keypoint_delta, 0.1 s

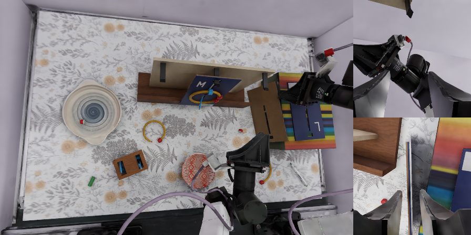R 485 560 159, -34 83 44, 94 30 16, 20. L 332 484 10, 6 -12 99, -36 -93 -9, 45. Camera 702, 19 97 12, 98 -19 0

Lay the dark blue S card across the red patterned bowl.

R500499500503501501495499500 L500500500498496500502504500
